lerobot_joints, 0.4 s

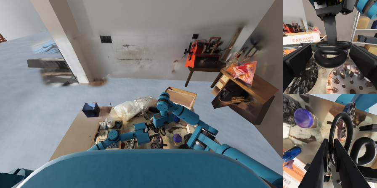R joints 141 -98 32 82 50 -122 53, 377 -164 190, -17 -10 -98, -32 95 -5, 9. L joints -88 -94 139 -88 -83 27 88, 367 -107 187, 24 -97 -3, -97 -24 0, 71. Torso joints 357. Base. Camera 60 1 861, 72 0 -70, -1 -100 0
{"right_j1.pos": 141.3, "right_j2.pos": -97.6, "right_j3.pos": 31.6, "right_j4.pos": 81.7, "right_j5.pos": 50.0, "right_j6.pos": -121.7, "right_j7.pos": 52.9, "right_grip.pos": 13, "left_j1.pos": -88.2, "left_j2.pos": -94.0, "left_j3.pos": 139.0, "left_j4.pos": -87.6, "left_j5.pos": -83.4, "left_j6.pos": 27.3, "left_j7.pos": 88.0, "left_grip.pos": 99, "t1.pos": 356.9, "forward.pos": 0.0, "left.pos": 0.0, "turn_left.pos": 0.0}

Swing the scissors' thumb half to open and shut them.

{"right_j1.pos": 141.3, "right_j2.pos": -97.6, "right_j3.pos": 31.6, "right_j4.pos": 81.7, "right_j5.pos": 50.0, "right_j6.pos": -121.7, "right_j7.pos": 52.9, "right_grip.pos": 0, "left_j1.pos": -87.2, "left_j2.pos": -91.2, "left_j3.pos": 138.8, "left_j4.pos": -90.9, "left_j5.pos": -83.7, "left_j6.pos": 27.7, "left_j7.pos": 87.4, "left_grip.pos": 99, "t1.pos": 356.9, "forward.pos": 0.0, "left.pos": 0.1, "turn_left.pos": 0.0}
